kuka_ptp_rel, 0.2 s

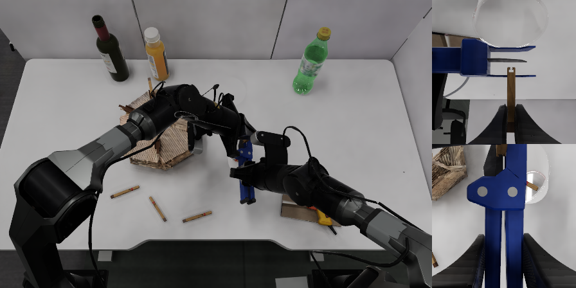R joints 39 84 -44 11 25 32, 256 -81 135, 38 40 -83, 5 -91 -41, 29. L joints -38 113 -93 -39 48 -112, 331 -85 185, 7 -68 -73, 100 6 3, 6. Camera -5 -8 859, 42 0 -91, 1 -100 0

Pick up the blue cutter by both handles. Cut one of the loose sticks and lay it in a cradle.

R: PTP_REL {A1 0.05, A2 0.17, A3 -0.42, A4 -0.14, A5 0.25, A6 0.16}
R: GRIP(45.7)
L: GRIP(0.0)
